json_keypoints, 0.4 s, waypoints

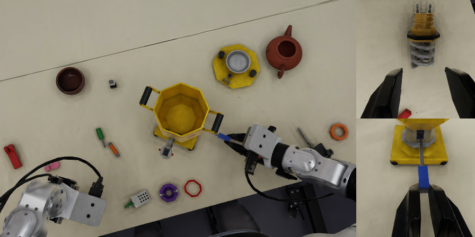R 235 -102 46, 52 70 -49, 81 -59 1, 9. L 188 246 67, -1 1 -100, -86 51 1, 45. Camera 139 34 833, 21 -5 -98, -22 -97 0
{"right": {"points": [172.9, -186.0, 105.7, 223.5, -93.7, 46.3, 247.2, -111.1, 46.7]}, "left": {"points": [189.0, 244.3, 187.0, 160.4, 262.2, 67.4, 215.8, 229.0, 66.7]}}

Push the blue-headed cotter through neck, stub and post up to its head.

{"right": {"points": [178.3, -184.0, 103.3, 230.8, -93.5, 43.7, 247.0, -105.2, 43.7]}, "left": {"points": [189.2, 244.3, 187.2, 160.5, 262.2, 67.6, 216.0, 228.8, 66.8]}}
